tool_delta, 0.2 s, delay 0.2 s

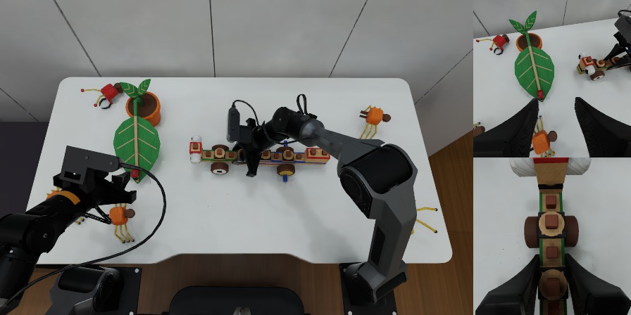R 8 792 331, -52 86 -2, 2 3 100, 31. L -255 617 213, 20 74 65, 97 -5 -24, 46. Camera 854, 1 93 38, 100 -1 0

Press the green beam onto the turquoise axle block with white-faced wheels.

R497502505500499499469 L503500498500501501501
